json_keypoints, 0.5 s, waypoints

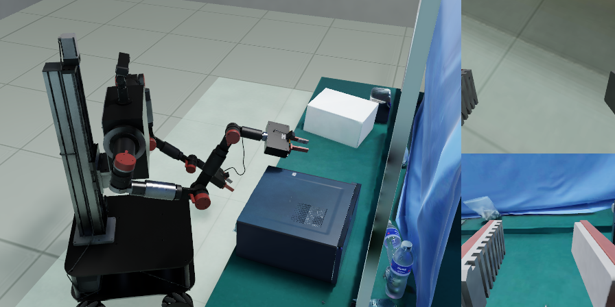R 752 -284 239, 96 -16 -23, -22 -95 -24, 37. L 542 382 -455, 72 -2 -69, -1 -100 1, 70. Base. Camera 256 -1902 1342, 10 82 -56, 99 -12 0
{"right": {"points": [636.4, -264.6, 266.7, 757.7, -256.6, 245.5, 745.3, -311.0, 231.9]}, "left": {"points": [454.8, 384.1, -372.1, 541.3, 337.0, -454.1, 542.2, 427.0, -455.4]}, "base": [0.0, 0.0, 0.000]}

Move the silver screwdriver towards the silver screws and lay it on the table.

{"right": {"points": [621.5, -228.3, 275.3, 742.8, -220.3, 254.1, 730.4, -274.9, 240.5]}, "left": {"points": [454.8, 384.0, -371.5, 541.3, 336.8, -453.4, 542.1, 426.8, -455.0]}}
